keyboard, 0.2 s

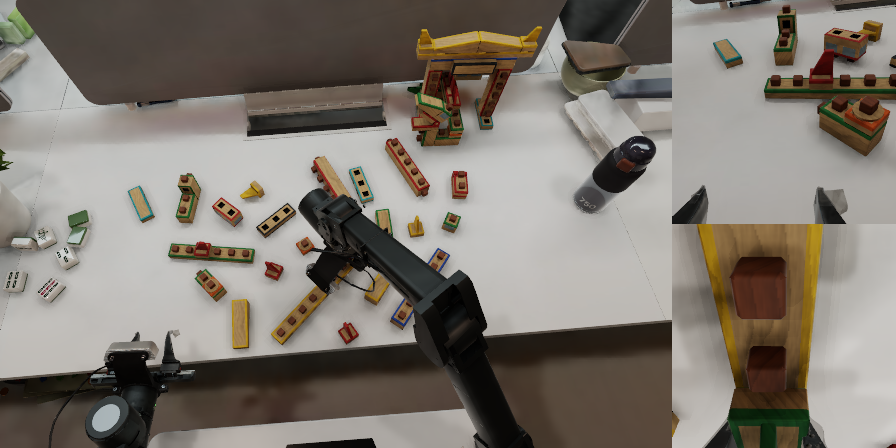R 24 871 378, 17 97 19, -75 0 66, 31. L -355 809 176, -9 30 95, 99 11 6, 51. Camera 903, -2 89 46, 100 2 0

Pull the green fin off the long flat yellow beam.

R> a1 r3 s1 j1 x11 L> x1
